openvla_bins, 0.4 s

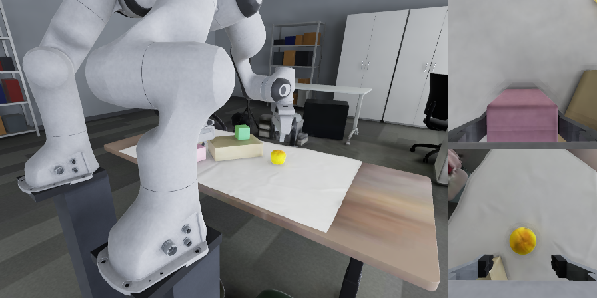R 242 -58 1052, 0 93 36, -1 36 -93, 77. L -131 2 1117, -1 93 36, 77 -22 60, 58. Camera 455, 0 -93 -36

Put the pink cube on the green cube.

128 128 128 128 128 128 255 139 77 115 129 141 133 161
